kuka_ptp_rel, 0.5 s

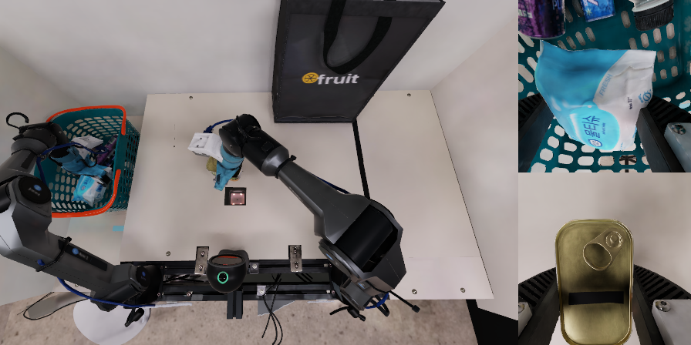R joints 42 115 -98 11 65 -31, 305 56 236, 4 27 -96, 95 -30 -4, 53. L joints 28 125 -89 17 64 41, 313 543 118, -20 19 -96, -35 -93 -11, 75. Camera 112 -43 812, 30 0 -95, -1 -100 0

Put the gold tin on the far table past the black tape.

R: PTP_REL {A1 -8.42, A2 -6.55, A3 7.38, A4 -0.12, A5 0.28, A6 2.40}
R: GRIP(11.5)
L: PTP_REL {A1 -1.87, A2 -12.17, A3 3.68, A4 -1.65, A5 0.79, A6 11.34}
L: GRIP(35.0)
